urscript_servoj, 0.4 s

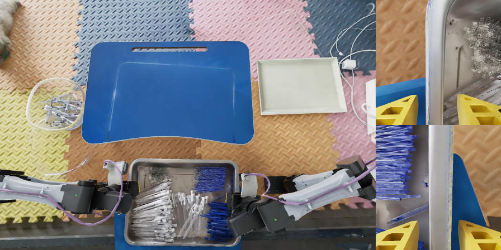R joints 112 75 60 -66 21 115, -35 -156 -80, 27 27 -92, -4 -96 -29, 31. L joints -100 51 49 -69 -15 -100, 11 216 -79, 20 -36 -91, 0 -93 37, 31. Camera -1 -11 833, 25 2 -97, -3 -100 -3
servoj([1.9486, 1.3013, 1.0508, -1.1591, 0.3610, 2.0006]) # right
rq_move(170) # right
servoj([-1.7525, 0.8948, 0.8552, -1.1975, -0.2697, -1.7422]) # left
rq_move(170) # left

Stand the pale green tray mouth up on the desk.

servoj([1.9466, 1.2978, 1.0505, -1.1470, 0.3593, 1.9934]) # right
rq_move(166) # right
servoj([-1.7539, 0.8977, 0.8613, -1.2057, -0.2713, -1.7390]) # left
rq_move(168) # left
